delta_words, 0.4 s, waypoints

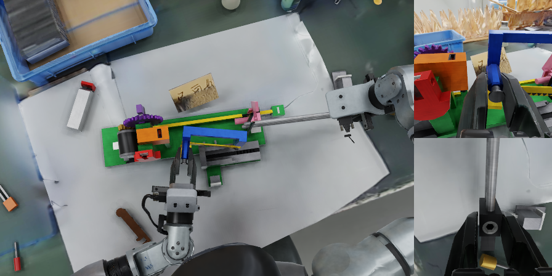R 285 744 186, -17 98 -2, -14 0 99, 20. L -41 712 98, 7 3 100, 100 7 -7, 14. Camera 824, 0 98 18, 100 0 0

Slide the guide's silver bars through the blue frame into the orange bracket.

R right 0 tipaway 0 close 20 L left 3 down 8 away 6 tipaway 1 ccw 8 tipleft 1 close 14
